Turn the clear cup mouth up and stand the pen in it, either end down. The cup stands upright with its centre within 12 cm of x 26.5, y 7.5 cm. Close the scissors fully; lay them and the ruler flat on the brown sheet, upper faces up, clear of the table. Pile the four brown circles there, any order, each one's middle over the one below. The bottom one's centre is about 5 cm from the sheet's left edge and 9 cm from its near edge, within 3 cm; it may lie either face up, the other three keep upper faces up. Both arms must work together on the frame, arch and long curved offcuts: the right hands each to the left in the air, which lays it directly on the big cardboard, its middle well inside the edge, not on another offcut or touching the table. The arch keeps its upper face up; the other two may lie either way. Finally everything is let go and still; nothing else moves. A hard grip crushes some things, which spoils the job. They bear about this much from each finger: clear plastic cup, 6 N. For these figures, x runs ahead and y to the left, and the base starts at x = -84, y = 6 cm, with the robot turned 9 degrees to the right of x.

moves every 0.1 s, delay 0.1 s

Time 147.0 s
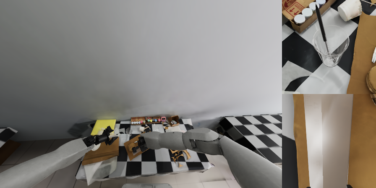C540 R506735315498600500450499587027e594621287 L444688330560558554567501425079e367593224 E500540

R498506503e498517485
R497504503e499520481
R497508498
R502513490
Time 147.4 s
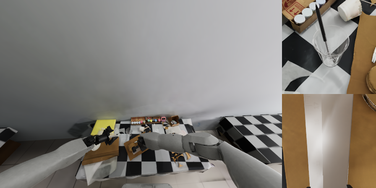C540 R506738316499600501450498587027e593626282 L444688330560558554567501425079e367593224 E500540

R501510497e496515485
R498505503e497516484
R498503501
R501504494
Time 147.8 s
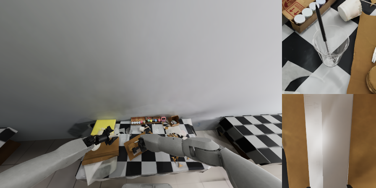C540 R506741315499600501451499587027e592630278 L444688330560558554567501425079e367593224 E500540

hold
R499499503
R499498503
R499499502
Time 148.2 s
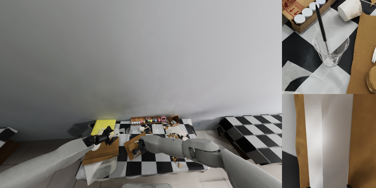C540 R506741314499600500450500587027e592631277 L444688330560558554567501425079e367593224 E500540

R499500502
hold
hold
R499501500500500499514
R499501500500500499514
R500501500500500500512
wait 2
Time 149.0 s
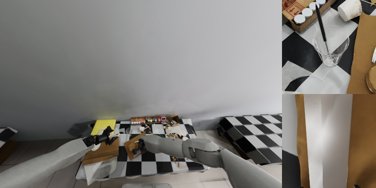C540 R507741313500600499450500587039e592631277 L444688330560558554567501425079e367593224 E500540

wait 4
R500490500499500502500
R500478500498500503500
R506468502497503506500e528499492
R514465507498506507500e536499487
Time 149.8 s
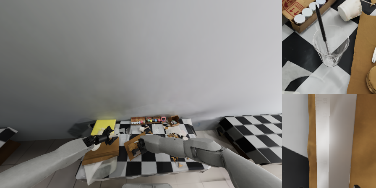C540 R505733313495600496451501587039e597630276 L444688330560558554567501425079e367593224 E500540

R524479504498512506500
R529494495497516504500
R529502493497518504500
R528502494498518504500
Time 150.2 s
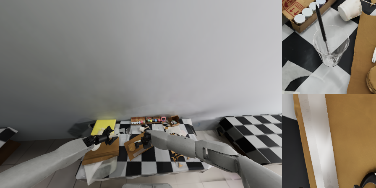C540 R513725316486599497470498595039e609630270 L444688330560558554567501425079e367593224 E500540

R528502497498519504500
R529501498498519504500
R529502496498518503500
R530502495498518503500
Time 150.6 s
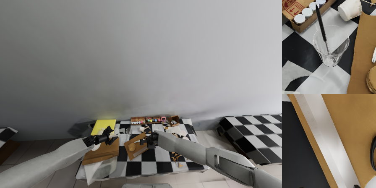C540 R523723318479598501497498600039e618632260 L444688330560558554567501425079e367593224 E500540

R529502495498519502500e516510465
R529502495499519500500e513511465
R528504493499519499500
R526503491498518500500
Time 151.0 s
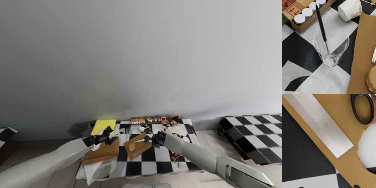C540 R534722320478597507524498597039e623635248 L444688330560558554567501425079e367593224 E500540

R526502493498519500500
R527502495499519500500
R527502496499519500500
R529501495498518499500e535468521
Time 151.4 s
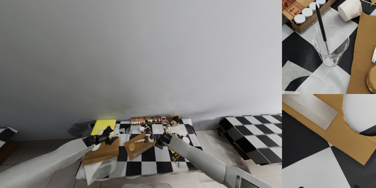C540 R542723316479597510548501588039e628634241 L444688330560558554567501425079e367593224 E500540

R537493509499521497500e532468523
R542487519500525496500e528472517
R543490514498525496500e524476512
R540495506496524496500e519482505
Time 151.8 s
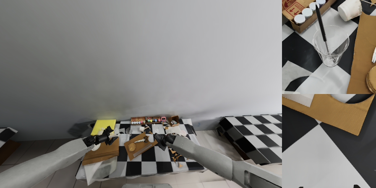C540 R552720320484598514568501573039e636627245 L444688330560558554567501425079e367593224 E500540

R536495505495523496500
R533496503495521496500
R528498501496519497500
R526500499496518498500
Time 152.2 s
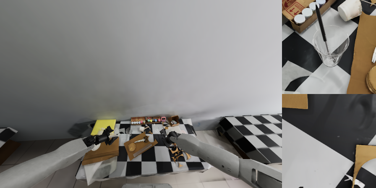C540 R565717323493599512588500548039e640623245 L444688330560558554567501425079e367593224 E500540

R524504495495518498500e507496497
R523506494495518498500e508492503
R517503499497510498500
R511503511500504498500
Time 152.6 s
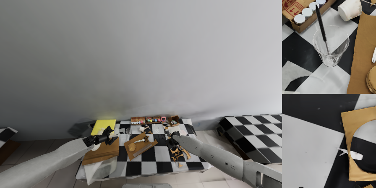C540 R573720319497600505596501528039e642622244 L444688330560558554567501425079e367593224 E500540

R504510506498501499500e499494517
R501514501497500499500e499493520
R500510504
R502504511500501499500
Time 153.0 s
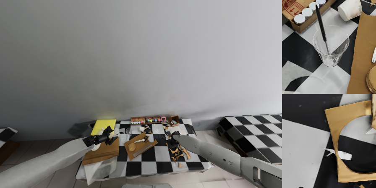C540 R574724318499600501596501528039e642620248 L444688330560558554567501425079e367593224 E500540

R502505508e499494516
R499508502498500500500e500491518
R500506505
R503503511
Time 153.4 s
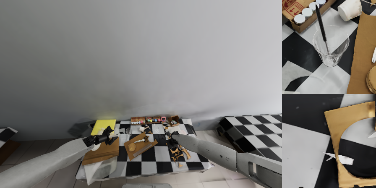C540 R575727319500600499596501527039e641618252 L444688330560558554567501425079e367593224 E500540

R501501507
R498502501e500496508
R498502500e500496508
R499499503
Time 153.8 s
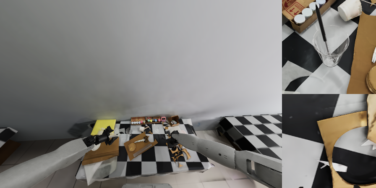C540 R575729318500600499596501528039e641617254 L444688330560558554567501425079e367593224 E500540

R500497508
R501499505
hold
R500502498
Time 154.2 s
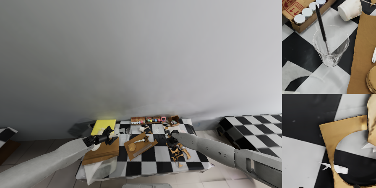C540 R575727321499600501596500527039e641617255 L444688330560558554567501425079e367593224 E500540

hold
hold
hold
R500510500499500499493
R500520499499499499493
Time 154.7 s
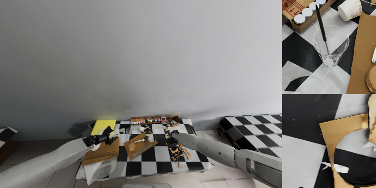C540 R575727321500600500596500527038e641617255 L444688330560558554567501425079e367593224 E500540

R499526499
R496524498e490503512
R496520499e491500514
R499511502
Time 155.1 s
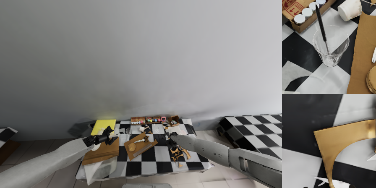C540 R576739317501600498596499529032e637619258 L444688330560558554567501425079e367593224 E500540

R499506510
R498507506
R498510501
R498510498e495500508
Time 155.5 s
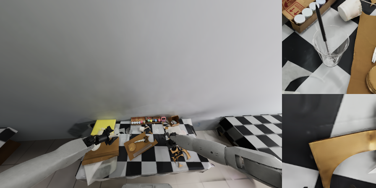C540 R576740321501600500596499527032e636619260 L444688330560558554567501425079e367593224 E500540

R499510499e496500508
R499508502
R498505506
R498505505
